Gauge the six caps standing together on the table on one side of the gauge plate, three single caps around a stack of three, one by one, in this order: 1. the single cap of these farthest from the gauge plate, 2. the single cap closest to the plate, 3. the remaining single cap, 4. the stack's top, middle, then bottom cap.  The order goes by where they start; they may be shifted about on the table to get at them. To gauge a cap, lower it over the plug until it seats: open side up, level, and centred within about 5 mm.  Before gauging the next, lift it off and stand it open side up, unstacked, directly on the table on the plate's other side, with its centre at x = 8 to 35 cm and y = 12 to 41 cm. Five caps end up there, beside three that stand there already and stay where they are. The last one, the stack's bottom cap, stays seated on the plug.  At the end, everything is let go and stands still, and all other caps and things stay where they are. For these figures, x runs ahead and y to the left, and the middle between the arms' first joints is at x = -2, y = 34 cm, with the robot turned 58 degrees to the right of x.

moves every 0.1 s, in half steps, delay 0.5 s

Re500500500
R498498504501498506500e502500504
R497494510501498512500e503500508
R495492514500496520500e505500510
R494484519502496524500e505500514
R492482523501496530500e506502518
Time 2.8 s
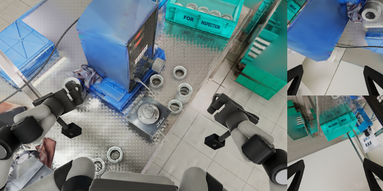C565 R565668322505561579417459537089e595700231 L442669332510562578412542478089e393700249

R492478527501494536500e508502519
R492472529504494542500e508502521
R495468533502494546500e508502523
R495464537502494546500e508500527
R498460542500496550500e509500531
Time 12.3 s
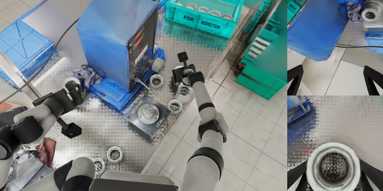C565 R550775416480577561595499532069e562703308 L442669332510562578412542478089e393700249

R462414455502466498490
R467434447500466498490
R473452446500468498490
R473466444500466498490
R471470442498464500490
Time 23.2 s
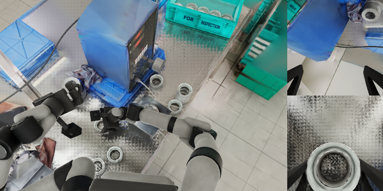C565 R450775340437576485476499597069e554708306 L442669332510562578412542478089e393700249

R500498498500500500513
R500480498500500500512
R500460502
R503438506500500500510
R511432513502500498510
R536418527502504500506
R557406535
R574418542500506500500
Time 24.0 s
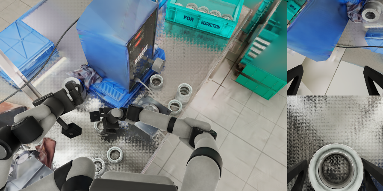C565 R449774339437576484475500597080e554708306 L442669332510562578412542478089e393700249

R576432540500508502500
R573450532498508502500
R571458530498506504500
R569464530500506504500
R569464532503506506500
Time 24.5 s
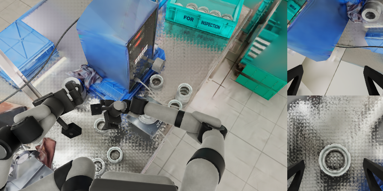C565 R455756341436575485476499597089e561699307 L442669332510562578412542478089e393700249

R571470530501506506500
R573474530498508504500
R573478530498508504500
R571478528501508506500
R571476530501508506500
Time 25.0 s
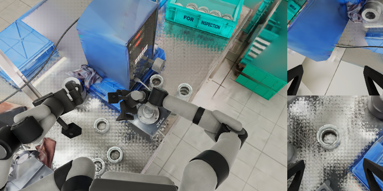C565 R473747349433573488482500598089e575691301 L442669332510562578412542478089e393700249

R573480528499508506500
R571480528501506506500
R575482530501508506500
R577482530499508506500
R575480530499508506500
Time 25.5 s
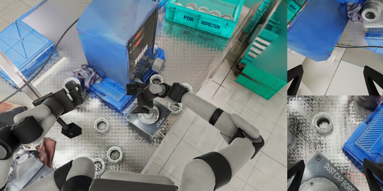C565 R489743355430571491487499599089e583687295 L442669332510562578412542478089e393700249

R573480530501508506500
R573478528501508506500
R573480528501508506500
R573480530501508506500
R573480530501508506500
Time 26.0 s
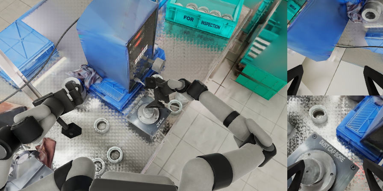C565 R505740361426567494492500600089e589684289 L442669332510562578412542478089e393700249

R573480528501508506500
R572484526501508506500
R572488526501508506500
R572498526503508506500
R570504524503508508500
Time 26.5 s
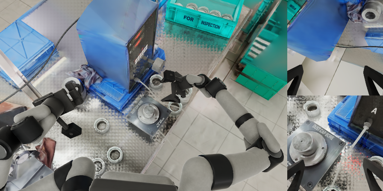C565 R522737368422563499499500600089e593683286 L442669332510562578412542478089e393700249

R564516521501508508500
R560524519501508508500
R548534516501506508500
R545542514503506508500
R539550511503506506500
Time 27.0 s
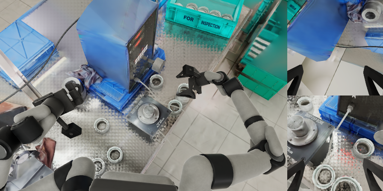C565 R540737374420559505505499600089e594684284 L442669332510562578412542478089e393700249

R533554507501506506500
R523552506501504506500
R516542505
R512530505502502504500
R507510507
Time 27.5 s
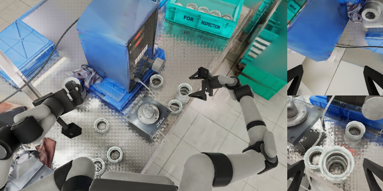C565 R555747377417554511513500599089e592692285 L442669332510562578412542478089e393700249

R507506507
R509506507
R510510505504502502500
R506508503
R506506505
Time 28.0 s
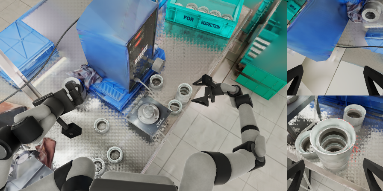C565 R560760377415552513516501599089e588700288 L442669332510562578412542478089e393700249

R507502507
R507502507502502502500
R507504507
R504500506
R503492506
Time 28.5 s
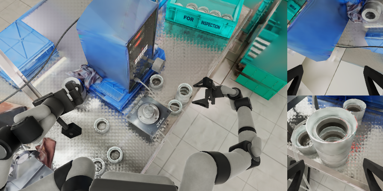C565 R562764377415551514517500599089e585703289 L442669332510562578412542478089e393700249

R503488506
R501486506
R501488506
R503488506
R503490506e499490506
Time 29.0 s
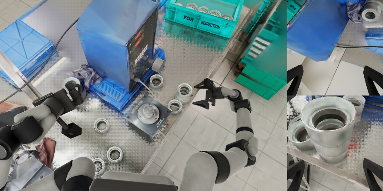C565 R563768377415551515518501598089e583705291 L442669332510562578412542478089e393700249

R502492504
R502496502
hold
hold
hold
R486512503
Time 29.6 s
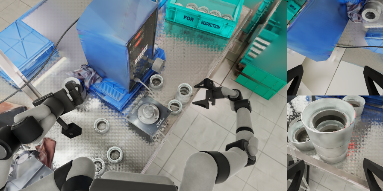C565 R563767378415550515518500598089e583705291 L442669332510562578412542478089e393700249

R474524504
R458534506
R454536506
R458530504
R464526501
R470520503
R470514505
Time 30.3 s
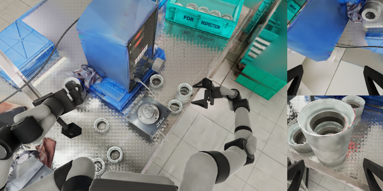C565 R561768379415550516518500598089e582705292 L442669332510562578412542478089e393700249

R480510502498500500460
R492508499498500500460
R500508498498500498460
R498506498500500498460
R503504508500506498460
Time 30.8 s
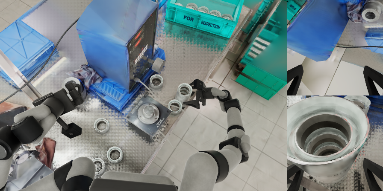C565 R552773380415550516518499598089e579708294 L442669332510562578412542478089e393700249

R510504517498512498460
R516504523498520500490
R519502529500524500490
R520504524500526498490
R520504522500526498490
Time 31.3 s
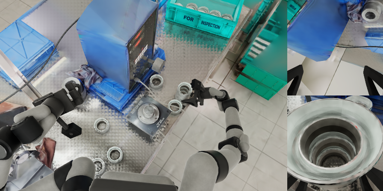C565 R551773381415550516518499598069e579708294 L442669332510562578412542478089e393700249

R520504518498526500490
R522504518498526500490
R520504518500526498490
R522504518500526498490
R517504511498516498490
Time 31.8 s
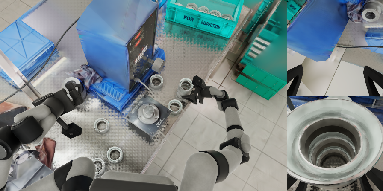C565 R553773387418550530534499594069e580708293 L442669332510562578412542478089e393700249

R515504509498512500490
R513504511500514500490
R513504513500516500490
R511506509498512498490
R511506507498510498490
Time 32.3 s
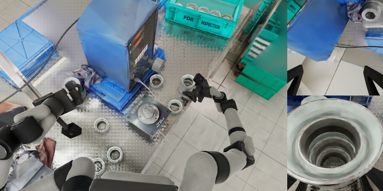C565 R556773392426550545552499586069e583707290 L442669332510562578412542478089e393700249

R513506509500512498490
R508506505500508500522
R508506499498504500522
R504504498498502500520
R504502500
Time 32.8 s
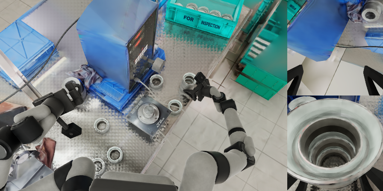C565 R558773394430549552559500580069e583707289 L442669332510562578412542478089e393700249

R504502500
R504502500
hold
hold
hold
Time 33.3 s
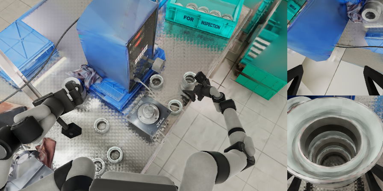C565 R559774395432550554562499578089e583707289 L442669332510562578412542478089e393700249

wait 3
R500480498
R500460500
R500430500
R502406504
R504392506502494496500
R508394503499492492500
R499416492495482486500
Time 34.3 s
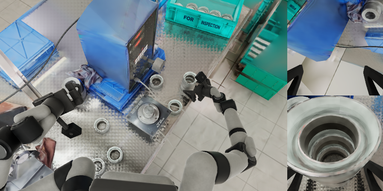C565 R559773395433550555563501577089e584706288 L442669332510562578412542478089e393700249

R490434481490470483500
R486458475488466479500
R481474471490466479500
R477492468490466479500
R475500466492466477500
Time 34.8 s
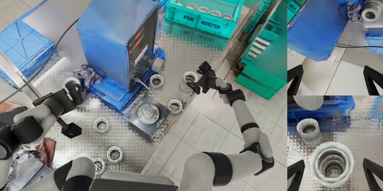C565 R560752395433553552561500579089e591694285 L442669332510562578412542478089e393700249

R473506464492466477500
R467504465494464476500
R467504467496464476500
R469506467498464478500
R471508470500464478500
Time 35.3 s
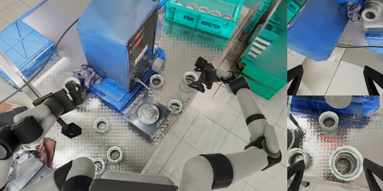C565 R557745388433569528538500593089e592684287 L442669332510562578412542478089e393700249

R476512472500464476500
R478516476500464476500
R480518478502464478500
R484522481504464478500
R489528483504464476500
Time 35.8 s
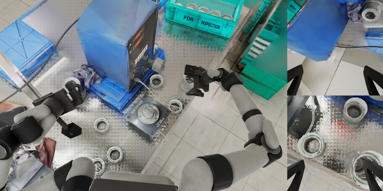C565 R552748379444582506511500599089e590680289 L442669332510562578412542478089e393700249

R491532489506464477500
R493534491506464477500
R497534492506466479500
R499530494504472482500
R500522496505478486500
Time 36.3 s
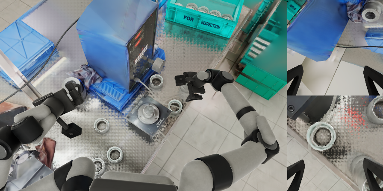C565 R550754373462592494483499599089e588679291 L442669332510562578412542478089e393700249

R498512496503486492500
R500510498503488494500
R498510500505486492500
R496514498505484492500
R496514498505484492500
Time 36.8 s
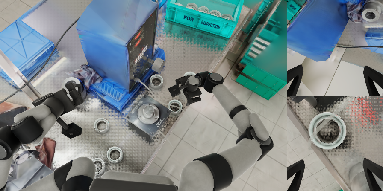C565 R549762371480598492458499591089e586681294 L442669332510562578412542478089e393700249

R496512500505484494500
R496512498503488494500
R494506501502494498500
R494502501
R496498500
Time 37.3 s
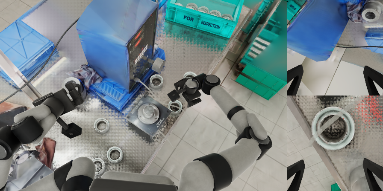C565 R550765370489599493449500586089e585682294 L442669332510562578412542478089e393700249

R496498502
hold
R496500500
R494498501
hold
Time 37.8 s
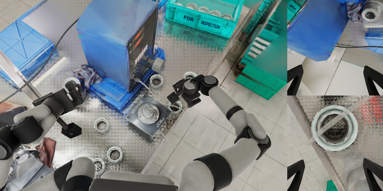C565 R550767370491599494445500583089e585682295 L442669332510562578412542478089e393700249

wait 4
R498514500
R498528502
R496538502
R500544498
R492532495496500504500
R483520491495500508500
R475506490493500515500
R473500486489502517500
R464500481488502519500
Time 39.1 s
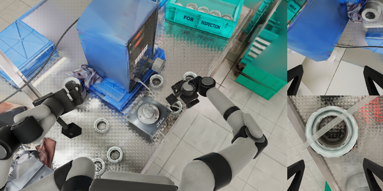C565 R549772371492599495444500583089e583685296 L442669332510562578412542478089e393700249

R458502480488500521500
R458500481490500519500
R467502485491500515500
R485502491495502508460
R492502495496502504460
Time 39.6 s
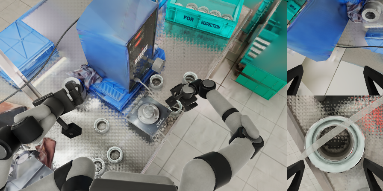C565 R547776368484598489444500583089e582688296 L442669332510562578412542478089e393700249

R498502498498502502460
R500500500498502502460
R496496518498502500460
R493492539498502500460
R490490553
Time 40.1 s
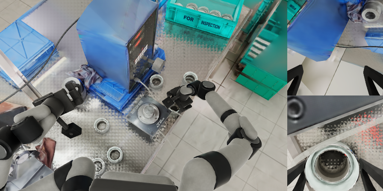C565 R539776365474595483443499582072e582690296 L442669332510562578412542478089e393700249

R487486557
R489464537
R489442517
R497412508
R507398509
